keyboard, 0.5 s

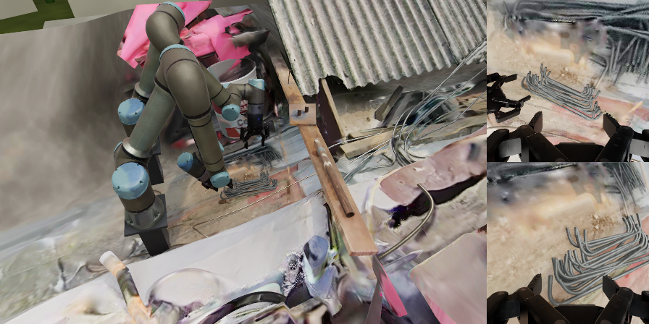R -91 1086 865, 50 84 19, 86 -47 -19, 87. L 57 921 993, 0 91 -42, 91 17 38, 88. Camera 1032, 0 72 70, 100 0 0

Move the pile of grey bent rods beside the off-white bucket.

L> f16 s8 k1 e3
